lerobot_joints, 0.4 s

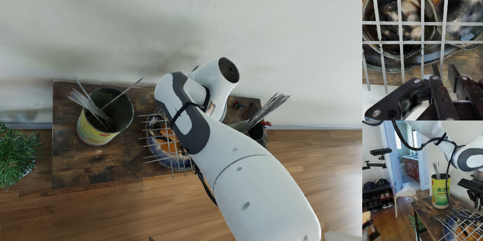R joints 2 39 -17 -97 19 137 -29, 676 -155 87, 6 1 -100, -6 100 0, 19. Camera 447 197 769, 20 -51 -84, -12 -86 49
{"j1.pos": 2.0, "j2.pos": 39.1, "j3.pos": -17.4, "j4.pos": -96.5, "j5.pos": 18.7, "j6.pos": 137.4, "j7.pos": -28.6, "grip.pos": 21}

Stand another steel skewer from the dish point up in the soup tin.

{"j1.pos": 1.6, "j2.pos": 39.7, "j3.pos": -16.8, "j4.pos": -97.3, "j5.pos": 19.0, "j6.pos": 139.0, "j7.pos": -29.1, "grip.pos": 21}
